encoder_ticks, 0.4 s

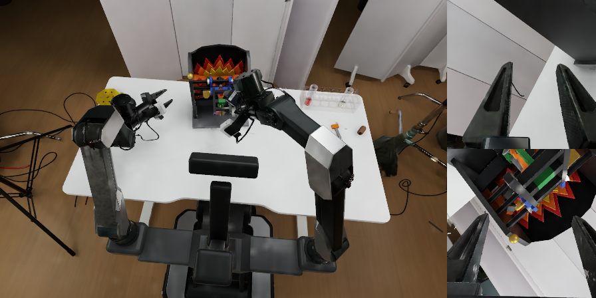R joints 44 116 -112 38 -10 -115, 371 -13 279, 68 37 -63, 17 76 63, 75. L joints 2 123 -39 -77 -38 56, 469 247 166, 81 -59 -10, -42 -45 -79, 39. Camera -163 -15 902, 50 3 -87, 8 -100 1
2551,3370,771,2478,1935,741,75,2071,3451,1607,1174,1615,2688,39

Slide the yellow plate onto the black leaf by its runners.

2474,3346,793,2455,2085,867,76,2124,3494,1597,1179,1686,2550,31
